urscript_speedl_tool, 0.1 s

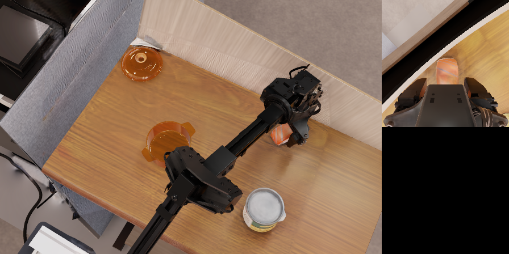R 181 835 394, -2 100 -1, 41 0 -91, 50. Camera 870, 0 90 43, 100 0 0

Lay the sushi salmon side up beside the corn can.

speedl(in_tool([0.004, -0.001, 0.029, 0.00, 0.00, 0.00]), a=5)
rq_move(0)
